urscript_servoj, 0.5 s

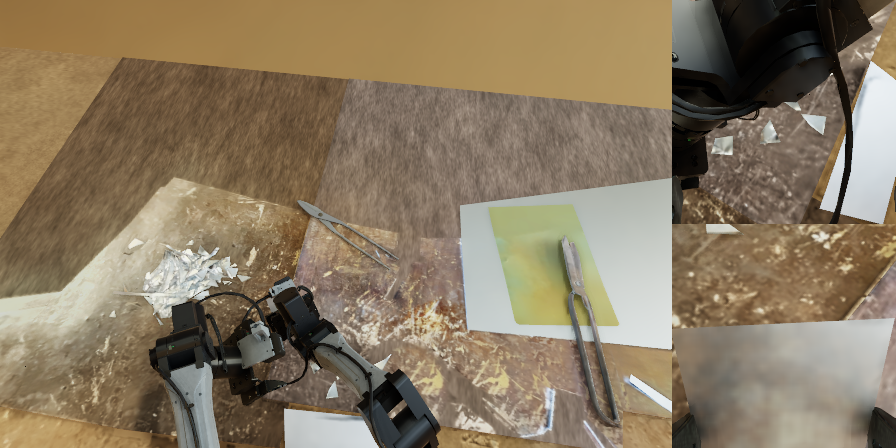R joints 47 122 86 -11 5 6, 391 202 61, 53 45 -72, 64 -77 0, 73. L joints 27 72 76 -93 45 89, 215 175 236, 32 -63 -71, -88 -47 1, 94. Camera -7 16 1099, 54 8 -84, 15 -99 0
servoj([0.8281, 2.1266, 1.5094, -0.1901, 0.0926, 0.0962]) # right
rq_move(66) # right
servoj([0.4757, 1.2621, 1.3204, -1.6286, 0.7884, 1.5539]) # left
rq_move(10) # left

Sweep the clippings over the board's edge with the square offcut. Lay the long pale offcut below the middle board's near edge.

servoj([0.8306, 2.1367, 1.3661, -0.0465, 0.0926, 0.0994]) # right
rq_move(113) # right
rq_move(8) # left
